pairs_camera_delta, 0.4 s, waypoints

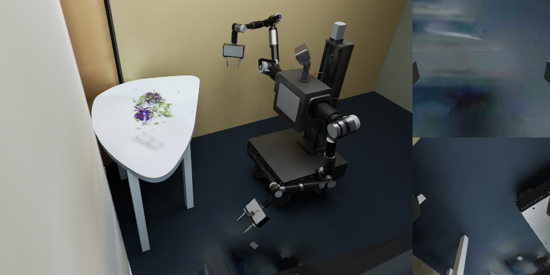R 202 -540 2377, 1 80 61, 97 15 -21, 82. L 221 531 1905, -68 70 21, -37 -58 72, 82. Base. Head -31 33. Camera 1114, 0 -79 -61

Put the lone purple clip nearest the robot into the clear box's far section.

R: position x=+0 y=+0 z=+0 rotation rx=+0.0 ry=+0.0 rz=-0.1 | L: position x=+0 y=+0 z=+0 | base forward=+19 left=+2 turn_left=+0.2 | head pan=+0.1 tilt=+0.0
